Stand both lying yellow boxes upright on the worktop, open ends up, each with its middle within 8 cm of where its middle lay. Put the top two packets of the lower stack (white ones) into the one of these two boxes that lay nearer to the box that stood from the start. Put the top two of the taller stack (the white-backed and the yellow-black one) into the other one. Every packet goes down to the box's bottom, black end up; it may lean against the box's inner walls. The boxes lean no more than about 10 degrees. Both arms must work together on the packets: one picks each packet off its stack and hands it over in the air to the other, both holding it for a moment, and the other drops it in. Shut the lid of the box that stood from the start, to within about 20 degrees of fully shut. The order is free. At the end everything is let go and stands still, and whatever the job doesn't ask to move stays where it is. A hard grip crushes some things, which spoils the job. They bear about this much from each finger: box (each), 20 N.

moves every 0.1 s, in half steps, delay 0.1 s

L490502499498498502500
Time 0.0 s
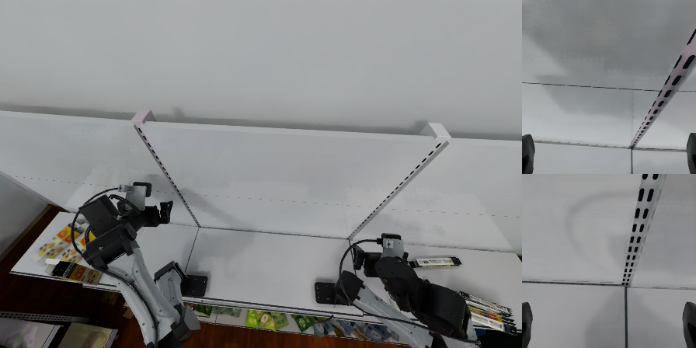C551 R589663306503555583600500496098 L412643336502556583600501497098

L480502498497496506500
L455506494491492513460
L435508489486490519460
L422502482484492525460
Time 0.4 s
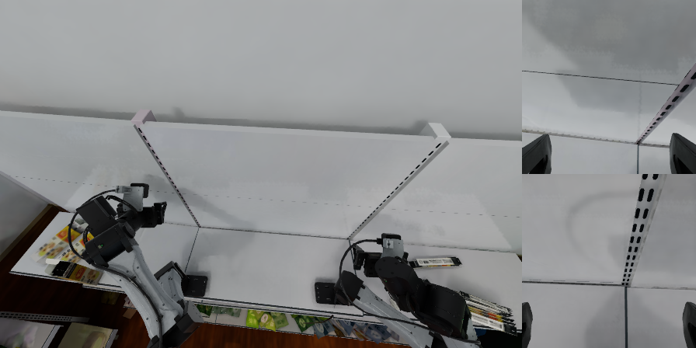C551 R589663306503555583600500496098 L406646334496561579600502504059

L420494479484494529460
L428490478487498531460
L432490474484500529480
L431494464482500528500
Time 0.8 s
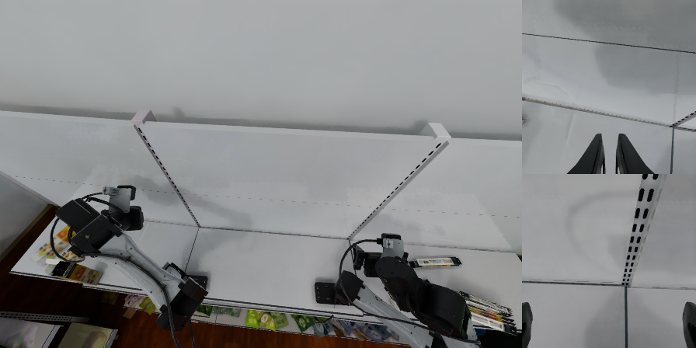C551 R589663306503555583600500496098 L391648329483569570598513512005

L429494462482500528500
L432494456480502526500
L434494449480502524500
L435494447480502524500
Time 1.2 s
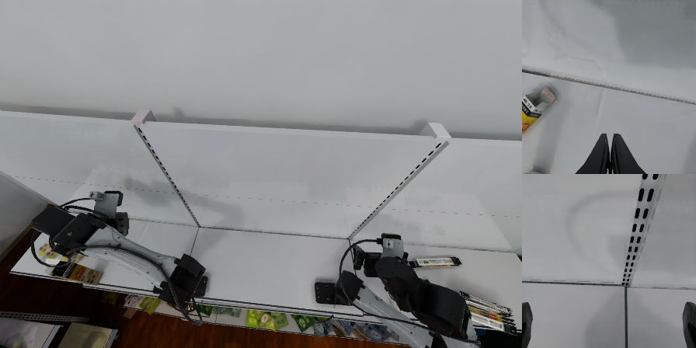C551 R589663306503555583600500496098 L381649322475574562597520515005

L441496443480504522500
L447496438479504518500
L451494440481504518500
L464490459487506515500
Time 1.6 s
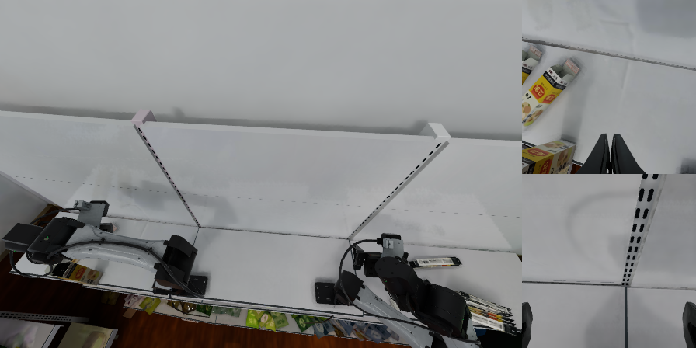C551 R589663306503555583600500496098 L371652311470580552595525516005

L473492464489508513500
L479486466489506513500
L479488468491506511500
L482490471493504509500
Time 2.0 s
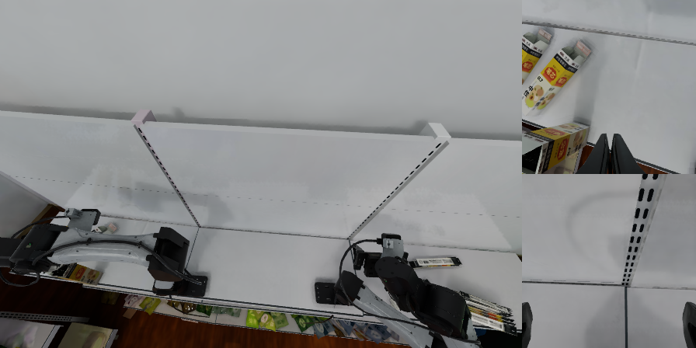C551 R589663306503555583600500496098 L368653305468582548595528514005

L484490477493504509500
L487488483495504508500
L489488483495504506500
L489488483497502506500
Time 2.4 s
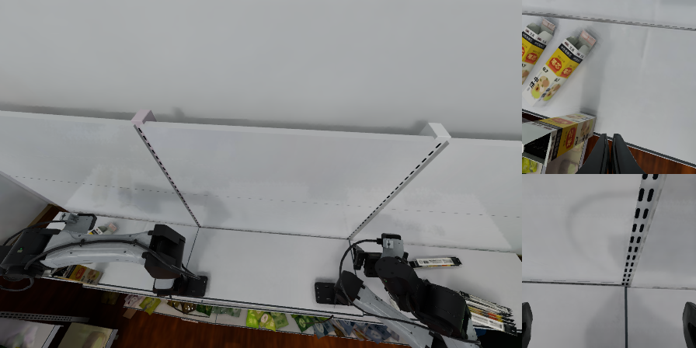C551 R589663306503555583600500496098 L366653302468583546595529513005

L489488483497502506500
L489488485497502506500
L491488489499504506500
L494488495499504506500
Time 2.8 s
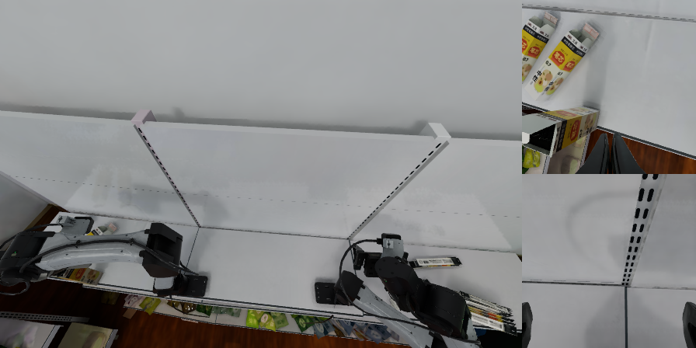C551 R589663306503555583600500496098 L365653300467583545594531513005

L496486498499504506500
L496486500
L496486500
L496486500
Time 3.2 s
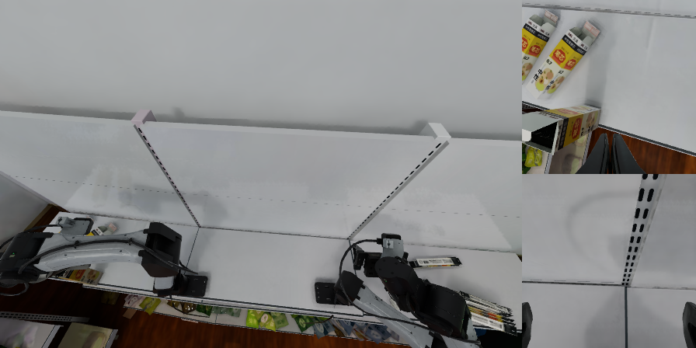C551 R589663306503555583600500496098 L364653299467583545594531512005

L498488500
L498494500
hold
hold
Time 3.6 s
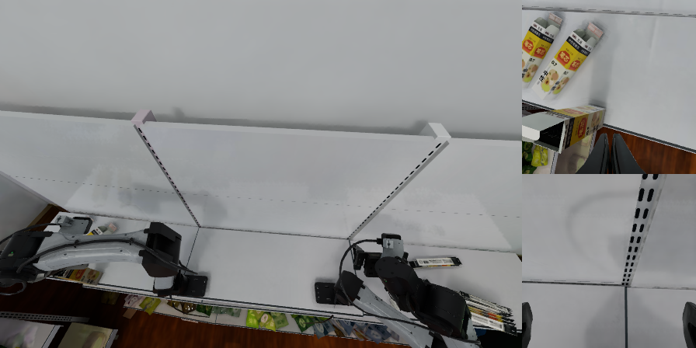C551 R589663306503555583600500496098 L364652299466583544594533511005

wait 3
L488502503
L476506504500504500500
L452514504498510498500
L430520506494514500500
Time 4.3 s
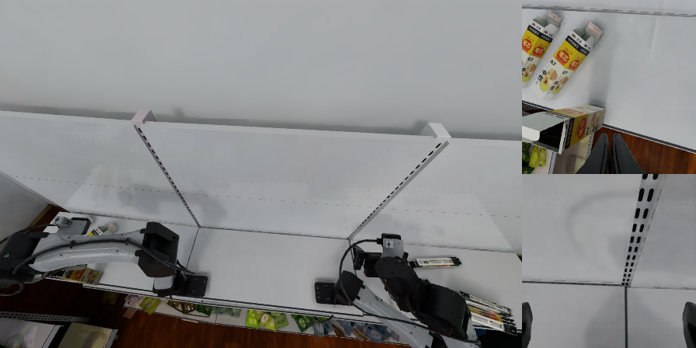C551 R589663306503555583600500496098 L361653299467583545594531511005

L438518507494514502500
L439522509492516503500
L430520506490516505500
L420526507488518503500
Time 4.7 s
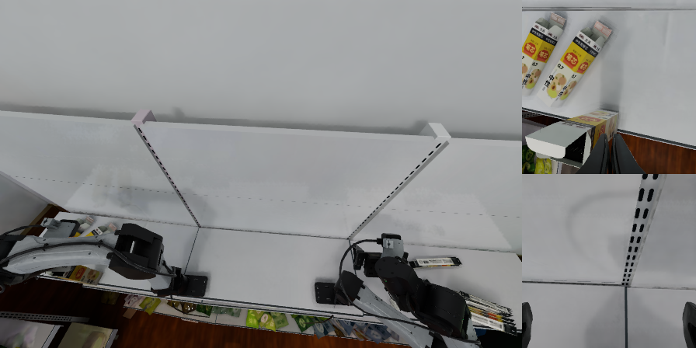C551 R589663306503555583600500496098 L348657300471584546595531502005

L422534503488516501500
L428532502490514503500
L440526501490510505500
L454524498492508505500
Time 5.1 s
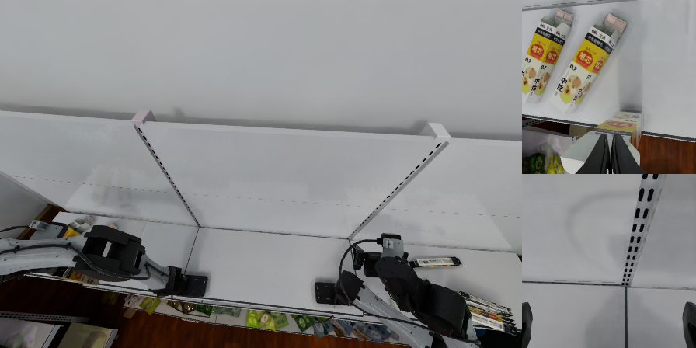C551 R589663306503555583600500496098 L337662299474585545595531496005

L463522495494506502500
L471518492494504502500
L479516488494502502500
L485514485494502504500
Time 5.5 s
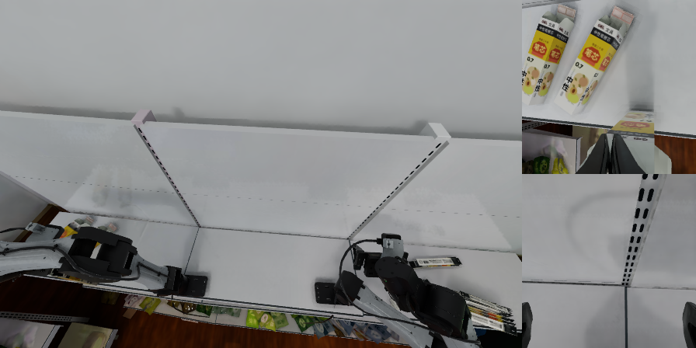C551 R589663306503555583600500496098 L333664299476586545595530494005

L486512481496502504500
L489514483
L491516485
L493518487
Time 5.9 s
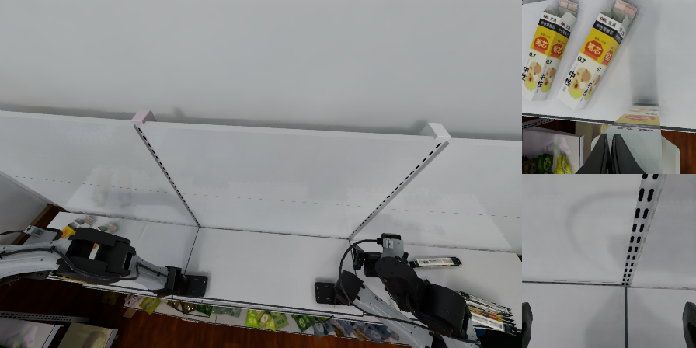C551 R589663306503555583600500496098 L332665296474586545594532493005

L495516486
L495518490
L498520494
L498520496
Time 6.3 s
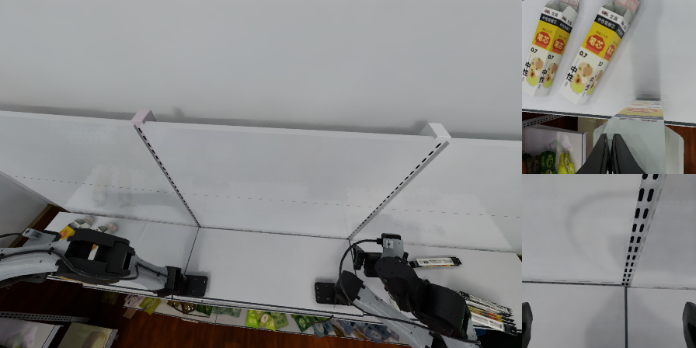C551 R589663306503555583600500496098 L332665295473586544594534492005

L500518498
L500520500
L500520500
L500518500
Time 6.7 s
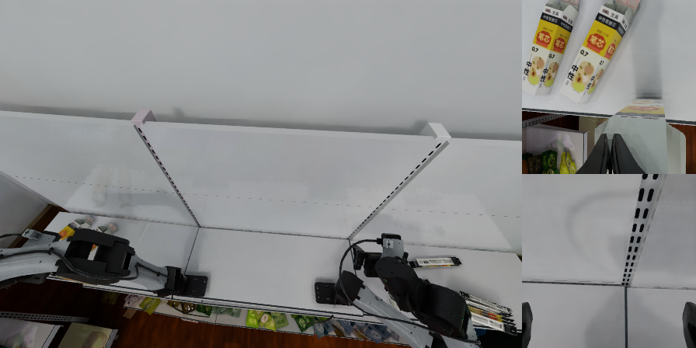C551 R589663306503555583600500496098 L331665295473586544594534492005

L502516500
L502512500
L500506500
hold
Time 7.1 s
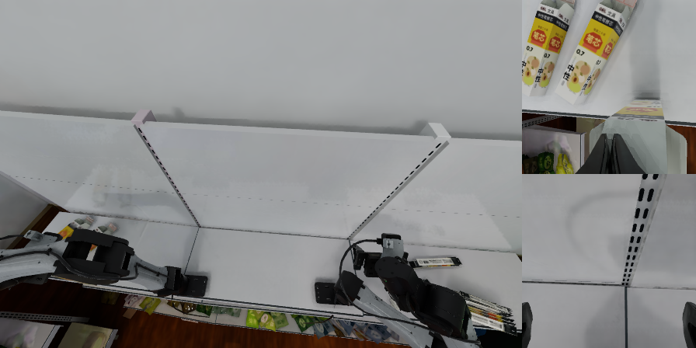C551 R589663306503555583600500496098 L332667295474586544594532492005

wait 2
R498498502498504500500 L500502498
R496498504498508500500 L502504496
R495496510494518500460 L501512492
R493496515490528499460 L503516488
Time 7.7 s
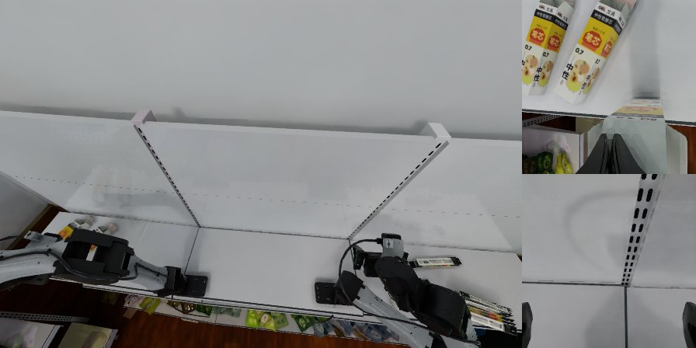C551 R588662307508556582600500491068 L331669294474586544594532493005

R496498522486538501460 L503522488
R500502524484542501472 L501524490
R508502523486548503484 L503522494
R515496515494540502500 L504512498
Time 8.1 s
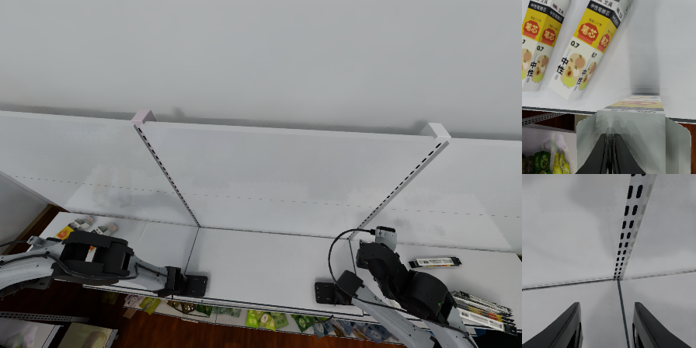C551 R588663310523564573596496474032 L331672292474586545594532493005

R515492509502524504500 L504508498
R511490507506510505500 L506506498
R519494512498518504500 L506512496
R533502511490528503500 L506514496
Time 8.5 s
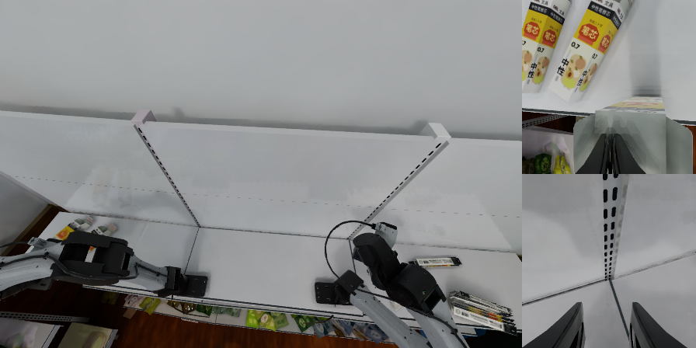C551 R593661312538562568586503449032 L331673292473585546594534493005

R535516509476522498500 L506516496
R529522514472512502500 L510516495494498495500
R541516515476522506500 L510514495494498495500
R558508503481528508500 L510504495494498495500
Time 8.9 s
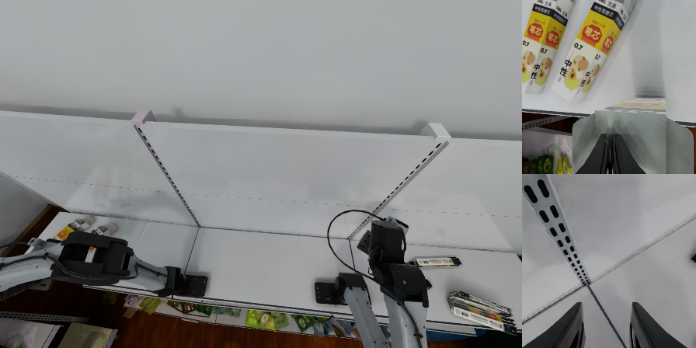C551 R602664312550571550573496432032 L330673292473584547594534493005

R564500499485528507500 L510494495494498495500
R570492492489528507500 L510474495494498497500
R574484492493526507500 L506452498492500499500
R556480495496516504500 L496446496492500503500
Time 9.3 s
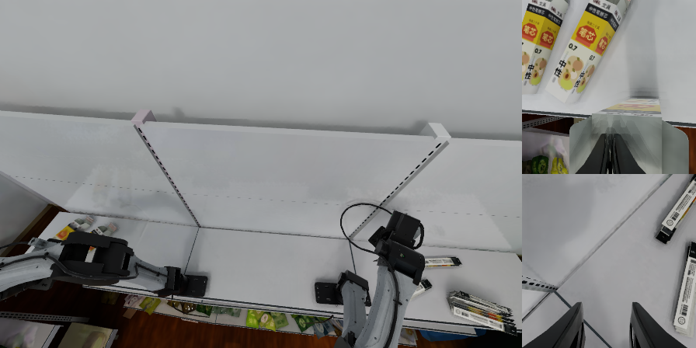C551 R614666309555578530556493417032 L332670292475585546595532493005

R558482495496514504500 L485442509493502507500
R566482493498516504500 L482446522492504505500
R573482490498518504500 L480446530490504505500
R575488490499516506500 L471460543488506505500
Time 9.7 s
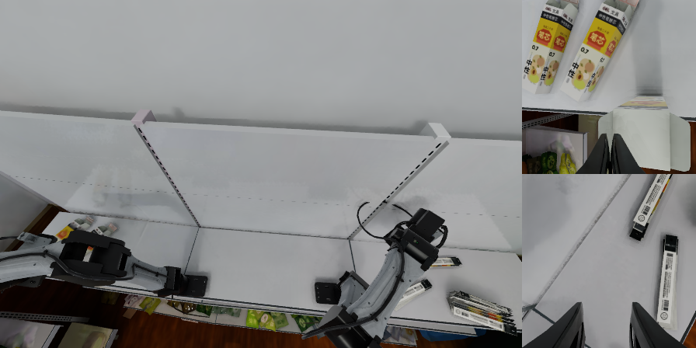C551 R625666305554582518543491410032 L329662295474586545593534489005

R579488489501516508500 L462476549488506505500
R583488487503516508500 L458488556486506501500
R560486495504510504500 L473494538488502499500
R560490497504508502500 L467504537488502501500
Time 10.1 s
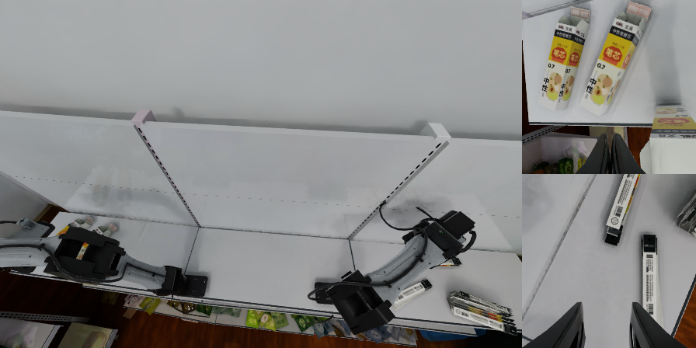C551 R636669302549587510534492406032 L323662303476587543592535482005

R570488496506512501500 L459512540484502503500
R588494493504516504500 L450524552482506501500
R566496496504512504500 L457518540486504501500
R566498500506512501500 L454522532484502503540
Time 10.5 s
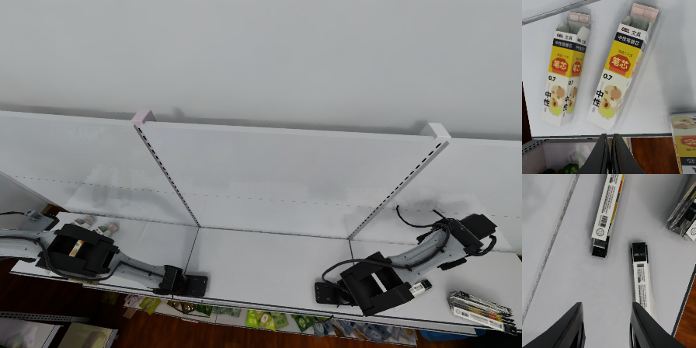C551 R647671300545589505526493404032 L318667311480590539592532475005

R576496502508514501500 L448522530483502507540
R591502502508518503500 L441530541481504510540
R568502502508516503500 L455526534485502507532
R561500507508516501500 L454530526485500507520
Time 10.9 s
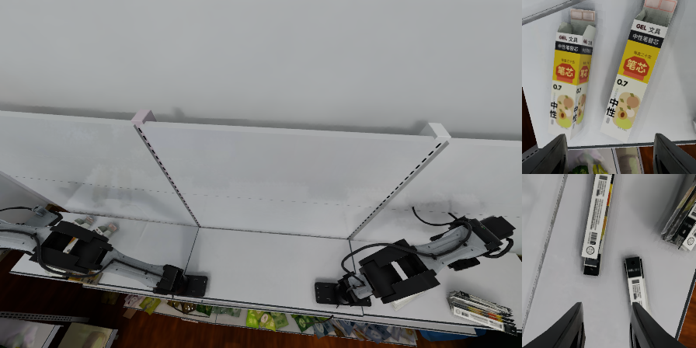C551 R658675300540592502519494402032 L310674316480592534590531469071

R563496509510516499500 L446530525483500509505
R571500510510518499500 L438538529481502512500
R557500507508516499500 L454532526485502507500
R543494508508512497500 L456534522483500507500
